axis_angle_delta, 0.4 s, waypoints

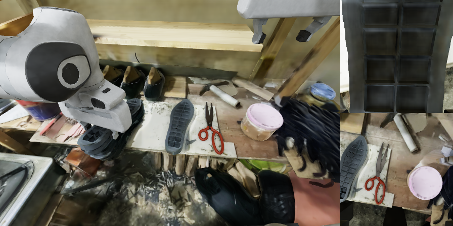R 334 -224 329, 2 -1 -100, 4 -100 1, 78. L 297 196 91, -19 4 -98, -36 -93 3, 78. Camera 39 7 437, 68 -3 -74, -4 -100 0

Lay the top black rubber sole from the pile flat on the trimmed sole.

left position: 0.3 -0.1 0.2; rotation: 0.22 -0.77 0.60 0.2
